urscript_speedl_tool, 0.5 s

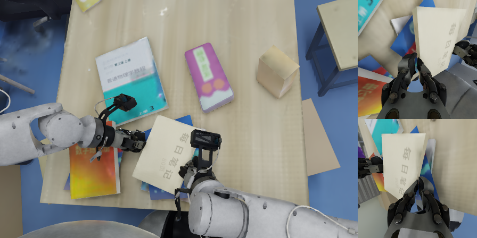R -137 777 82, -35 79 50, 87 47 -13, 0. L -278 779 141, 53 85 -4, 77 -50 -39, 0. Camera 869, -21 94 25, 98 22 0

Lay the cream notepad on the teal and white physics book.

speedl(in_tool([0.090, -0.076, 0.086, 0.06, -0.07, -0.12]), a=5) # right
rq_move(255) # right
speedl(in_tool([0.074, -0.094, -0.055, 0.04, 0.08, -0.12]), a=5) # left
rq_move(255) # left
